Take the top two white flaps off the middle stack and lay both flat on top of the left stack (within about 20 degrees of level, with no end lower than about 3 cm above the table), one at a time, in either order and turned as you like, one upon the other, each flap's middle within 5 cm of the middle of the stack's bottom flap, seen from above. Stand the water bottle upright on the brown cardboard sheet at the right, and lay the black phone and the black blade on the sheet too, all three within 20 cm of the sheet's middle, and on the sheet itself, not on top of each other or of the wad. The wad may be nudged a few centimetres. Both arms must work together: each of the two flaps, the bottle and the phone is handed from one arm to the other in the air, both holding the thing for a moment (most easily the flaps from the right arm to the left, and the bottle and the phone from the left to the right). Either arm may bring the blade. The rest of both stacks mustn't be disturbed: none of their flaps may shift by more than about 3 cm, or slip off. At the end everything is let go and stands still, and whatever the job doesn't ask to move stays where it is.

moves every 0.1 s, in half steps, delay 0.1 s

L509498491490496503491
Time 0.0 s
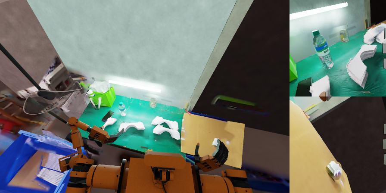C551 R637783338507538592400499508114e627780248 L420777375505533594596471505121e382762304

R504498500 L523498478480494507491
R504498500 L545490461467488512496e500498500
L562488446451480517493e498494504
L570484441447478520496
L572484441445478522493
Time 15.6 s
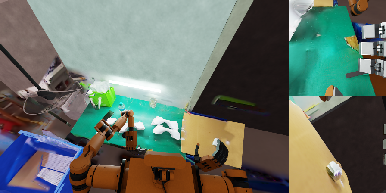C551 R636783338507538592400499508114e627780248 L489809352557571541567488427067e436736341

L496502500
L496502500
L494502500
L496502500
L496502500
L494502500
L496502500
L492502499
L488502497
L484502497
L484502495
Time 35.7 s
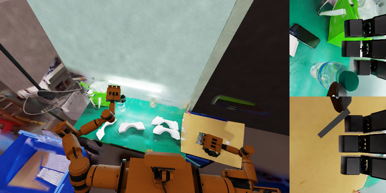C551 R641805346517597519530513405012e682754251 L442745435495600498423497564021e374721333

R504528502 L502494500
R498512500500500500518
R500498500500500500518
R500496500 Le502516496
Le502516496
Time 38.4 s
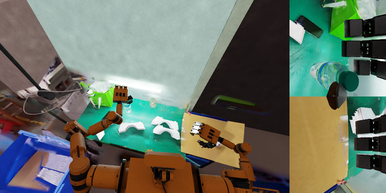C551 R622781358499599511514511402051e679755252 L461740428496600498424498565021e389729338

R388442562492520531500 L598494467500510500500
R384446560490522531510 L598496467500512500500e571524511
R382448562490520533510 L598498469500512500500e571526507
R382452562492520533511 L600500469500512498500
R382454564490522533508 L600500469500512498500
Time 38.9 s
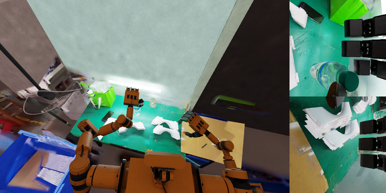C551 R594768372475597505496504400062e668765258 L484739420495600498429498571021e405733342

R378458563490520533512 L598498469500512500500
R378460563490520533510 L598498469500512500500
R376460561490520533514 L598498469500514500500
R376462563490522533510 L598500469500514500500
R378462561490520533513 L576498475502510500500e557512490
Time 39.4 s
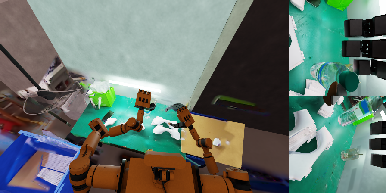C551 R563757388449586505477491403088e643776268 L509739412495600498438499578021e423734343

R380462556488518535509 L557498480502506500500e545516487
R411468542492514527507 L528500492
R438478526495508518500e373472495 L510500497
R473488512499504508500
R490496503
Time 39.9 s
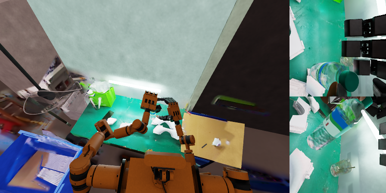C551 R538749402430571509466478408106e598775271 L522738408495600499442498582021e432736342

hold
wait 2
R492512503
R482522505
R471534510498500502493
R461540511500500502493
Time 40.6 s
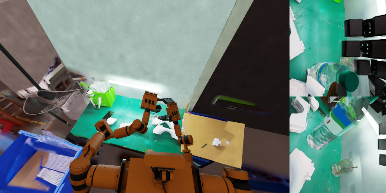C551 R535752403431572509465478409101e593773270 L522738408495600499442498582021e432736341

R463538513500500502491e475486514 Le503514492
R467530512500498502488e493492519 Le503516490
R479522513500498502490
R487512515500500500486
R493506509500500500469
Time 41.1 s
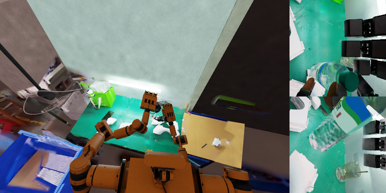C551 R528762406430571508466477409074e587769273 L521739409495600499442498581021e432738341

R496500502500500502465e508504505
Re510504501
hold
hold
hold
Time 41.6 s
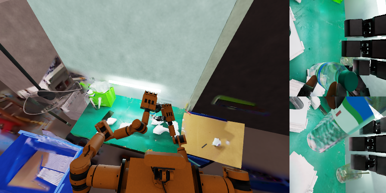C551 R527762407430571508466477409042e587769274 L521739409495600499442498581021e433738340

hold
hold
L500500500500500500536
L500500500500500500536
L500500500500500500511
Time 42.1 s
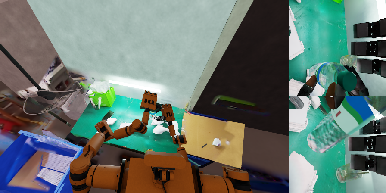C551 R527763407430571508465477409042e587769274 L521738409495600499442498581052e433738340

hold
hold
hold
hold
hold
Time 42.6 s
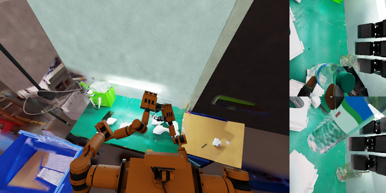C551 R527763407430571508465477409041e587769274 L521738409495600499442498581056e433738341

hold
L498486500
L500472500
L494452500
Re518508505 L486440503
Re522510504 L461448509500500498516
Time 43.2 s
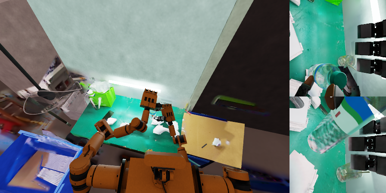C551 R527763407430571508465477409041e587769274 L521731409495600500442497582056e433735342

L437460512500500500516e454498507
L443476512498500500509e460506501
L462484507500500498505
L482496503
Re514506503 L494498500
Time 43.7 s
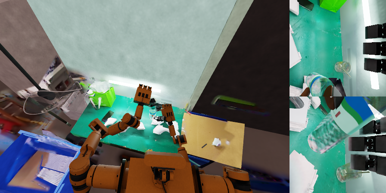C551 R527763407430571508465477409041e589770275 L510721411497600500442498581076e426733344

Re512506503
hold
hold
hold
hold
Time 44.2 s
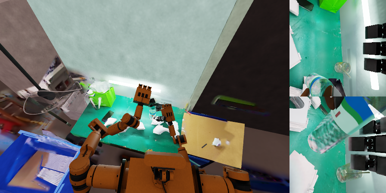C551 R527763407430571508466477409041e591771275 L509721411497600501442497581076e425733344

hold
hold
hold
R522498498500504500500 L482508499494492498500
R544498497500508500500 L462516497490486497500
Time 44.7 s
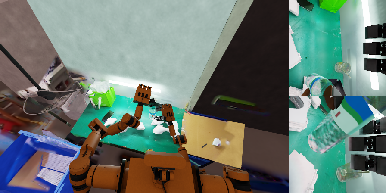C551 R527763407430571508465477409041e591771275 L509721411496600501442497581076e425733344

R588494494500514500500 L423530493480470495500
R622494494500520500500 L393542491471456492500
R640496492500524500500 L379548490469450490505
R642496490500524500500 L377550488469450490505
R642494490500524500500 L375548489467448490500
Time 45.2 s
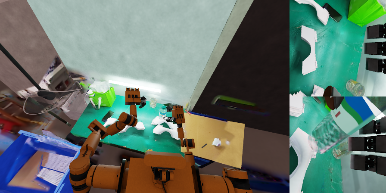C551 R555761406433571520451477416041e597775266 L485731409507597478419518556080e425734344

R642496492500524500500 L373550487467448488500
R642498492500522500500 L373550487467448488505e462488507
R642500490498522500500 L373550489467448490505e456484507
R644502492500522500500 L373550489467450490500
R642504492500522500500 L373548489467450490500
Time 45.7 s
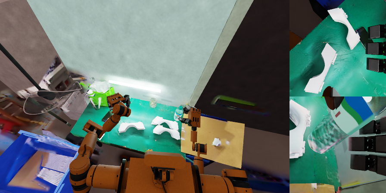C551 R588760404437571532436477427041e604777258 L455744406528587460407535510083e419733344

R642506492500522500500 L373550489467448490500
R642508492500520500500 L375550489469448490506
R642512492500520500500 L385554494471454490507
R642512492500520500500 L396560497473460492500
R642514492500520500500 L416570506482470495500
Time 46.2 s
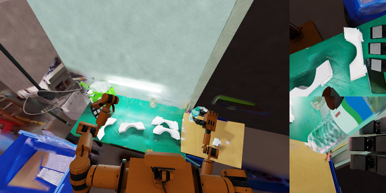C551 R625762402444571543423476440041e612778256 L423756404555571457417539459090e409732344

R642512492500518500500 L433576513488478497500
R640512492500518500500 L457580519492490499500
R640512492500520498500e524498528 L474584524e493516490
R620526494500516498500e510498531 L483568521e493512492
R600540495500514500500 L487550515
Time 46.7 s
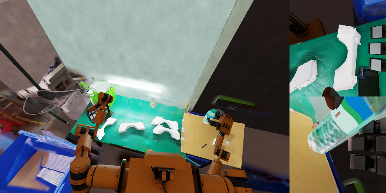C551 R662765400453571552414476454042e621778260 L407776408565565460427536442090e405735342

R556558498500508500500 L495526508
R518568501 L500508502
R502550500
R498534500
R498524500
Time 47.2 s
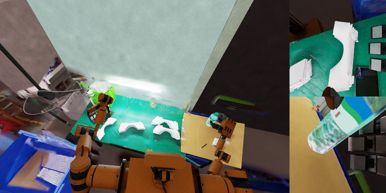C551 R675780400456571555412476460041e621777266 L406783410564565458427535442090e405736341

R500520500
R500512500500500500537
R500504500500500500537
R500500500500500500511
hold
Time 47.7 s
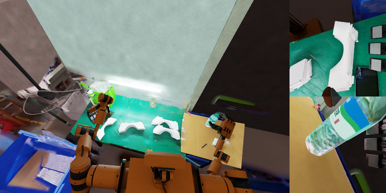C551 R675782400456571555412477459077e621777267 L406783410564565459427535442090e405736341

hold
hold
hold
hold
hold
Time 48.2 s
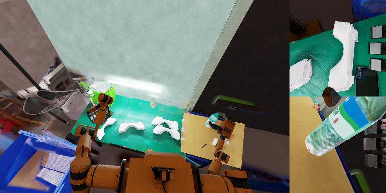C551 R675782400456571555412477459076e621777266 L406783410564565459427535442090e405736341

R501496490500500500513
R505494482500500500513
R516488465500500500513
R523482452500500500509
R536476439
R544472435
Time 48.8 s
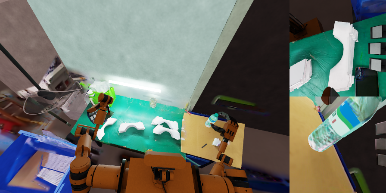C551 R678779392455570556412477459099e623777260 L406783410564565459427535442090e405736341

R537478449
R524488466
R511494485
R502500496
hold
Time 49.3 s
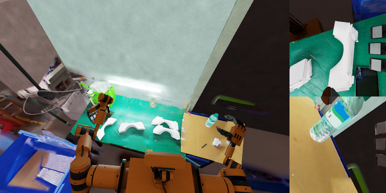C551 R685775382456570556412477459099e627777251 L406783410564565459427535442090e405736341

hold
R495490492 L499514490500498498500
R489480485 L497530480
R480466471 L496548478
R471456462 L497558480
R476464466 L499552488
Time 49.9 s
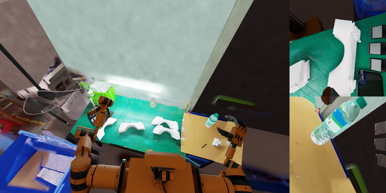C551 R682769378456571556411477459099e626777246 L406790407565564459428536441090e404741338

R482474477 L500542496
R492470501502500504500 L500528500
R495460518505500508500 L500518500
R489428549511500519495 L505508510
R481398571516498531495 L511502521
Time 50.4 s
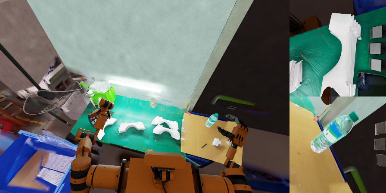C551 R679760377453567557413473459096e624776243 L405798406565564459428536441090e404744336

R454396587515492539495 L514504527
R430408595511486543493 L514500533
R406424591505482546496 L516498533
R392434586501478544493 L516496533
R377446577497476540496 L516498531
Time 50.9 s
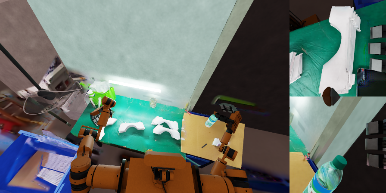C551 R662737400427539556432448448081e625778263 L408799413565564459427535441090e411740340

R370454567495474538494 L514498529
R362468556491474537496e500492556 L507484514
R357476548488474533494e502490554 L500470498
R354494538482474525500 L500448506502502502500
R352496530480472525495 L508432522502504504500e499460520
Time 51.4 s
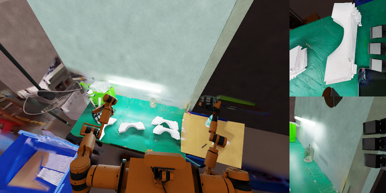C551 R630728414408517536463428441072e622776278 L411796417565564459427536441090e415736343

R347510521476474524491 L502458528511520517500e492490503
R349518513473474522500 L494490526516538529500
R350532504469476516496e467482540 L487518521519546537500
R354542498467476512495e471480540 L483528519519548539500
R363558491462478507500 L483530517519548539500
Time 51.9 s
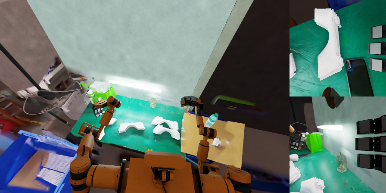C551 R588733419401502510494410457057e611771290 L410789424537581454408524468090e409739340

R369568489460482505495 L483530517519548539500
R385574488460486501493 L483530515519548539500
R399576489462488499500e487476539 L483528515519546537500
R415576490464490497500e501478542 L487520511514532527500
R429578491465492492500 L490514507507520520500
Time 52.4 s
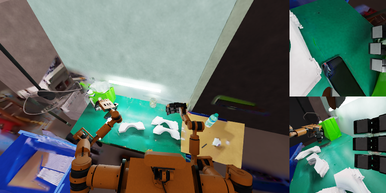C551 R557752416400500495500400491049e601765299 L407796428490593464401493510090e397748329

R446558496474494494500 L496506504503510510500
R458540497482496495500e500482528 Le492494501
R478520498490498499500e511492519
R494504498
hold
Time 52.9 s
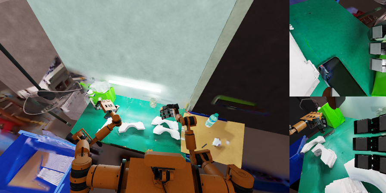C551 R546763415400503491496400509049e600761306 L406798429481592467403486517090e394749327

hold
hold
L500516496500500500496
L500532494
L501548492
L503558492
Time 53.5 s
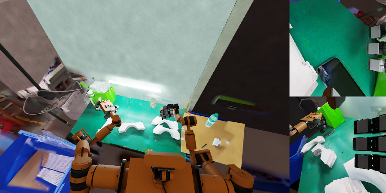C551 R546763415400503491496401509049e600760306 L405801429482593468402486516085e394750326

L504546494
L500528498
L498514502500500500492
L496508502500500500492
L494506502500500500496
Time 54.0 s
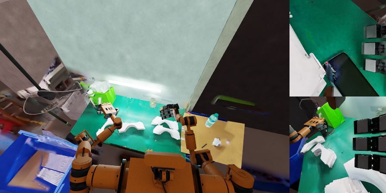C551 R546763415400503491496401509049e600760306 L405810427482593467402486516076e397753325

L494506502500500500493
L498506502
L500506502
L500504500500500500496
hold
